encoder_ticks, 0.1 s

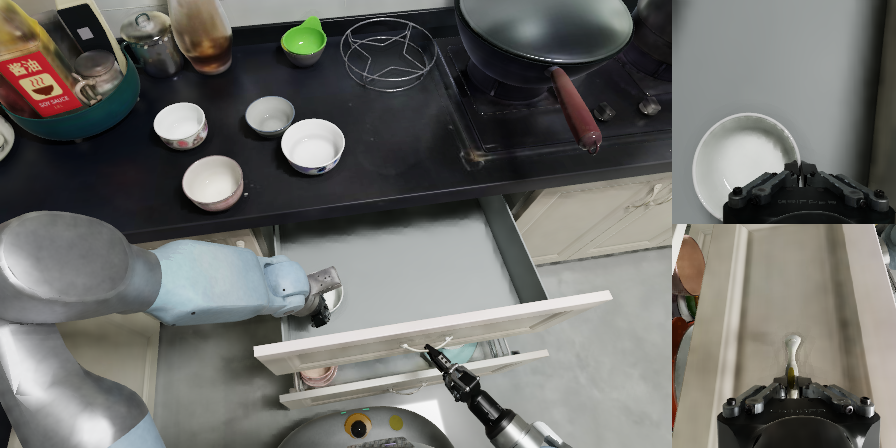R joints -127 42 29 125 -65 -1 33, 256 -167 -196, 85 50 -15, 17 0 99, 11. L joints 118 73 -59 -111 -98 19 4, 383 35 -260, 7 -27 -96, -98 -18 -2, 5. Camera 139 51 625, 48 -7 -87, -14 -99 0
603,2522,2375,3467,1311,2034,2427,11,3396,2883,1372,780,936,2263,2088,5

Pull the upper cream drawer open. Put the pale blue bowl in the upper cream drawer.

603,2522,2375,3467,1311,2034,2427,0,3395,2881,1370,776,943,2263,2084,32
